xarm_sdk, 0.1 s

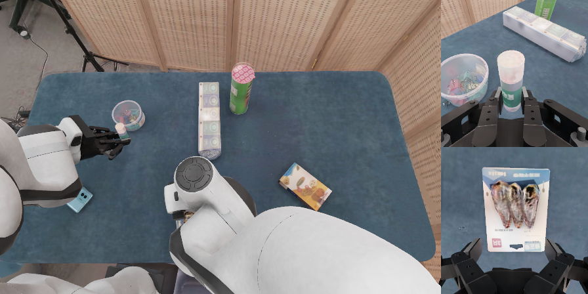R 272 68 91, 0 -2 -100, 94 35 -1, 85. L 434 371 112, 57 -48 -67, -62 -79 4, 23. Camera 152 3 862, 37 7 -93, 15 -99 -1
right.set_servo_cartesian([271.6, 68.0, 91.2, -179.7, 1.0, 110.4])
right.set_gripper_position(850)
left.set_servo_cartesian([434.5, 371.2, 111.6, 176.2, -48.2, -35.3])
left.set_gripper_position(232)

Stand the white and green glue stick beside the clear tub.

right.set_servo_cartesian([273.9, 78.3, 87.3, -180.2, 0.2, 110.7])
right.set_gripper_position(845)
left.set_servo_cartesian([435.5, 422.4, 90.1, 178.7, -53.3, -26.7])
left.set_gripper_position(0)
